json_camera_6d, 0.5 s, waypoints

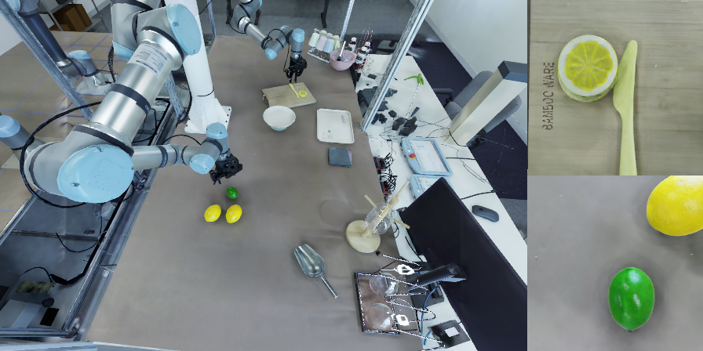R -178 14 1092, -1 58 81, -78 50 -37, 78. L 211 -682 1620, 0 57 82, -95 26 -19, 35. Camera 997, 1 -58 -81
{"right": {"position": [-0.178, 0.014, 1.092], "rotation": [0.622, 0.638, -0.453, -0.783, 0.501, -0.369], "gripper": 0.078}, "left": {"position": [0.211, -0.682, 1.620], "rotation": [0.323, 0.775, -0.542, -0.946, 0.265, -0.186], "gripper": 0.035}}

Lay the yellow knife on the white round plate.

{"right": {"position": [-0.178, 0.014, 1.092], "rotation": [0.622, 0.638, -0.454, -0.783, 0.501, -0.369], "gripper": 0.078}, "left": {"position": [0.217, -0.638, 1.646], "rotation": [0.324, 0.776, -0.542, -0.946, 0.265, -0.186], "gripper": 0.034}}
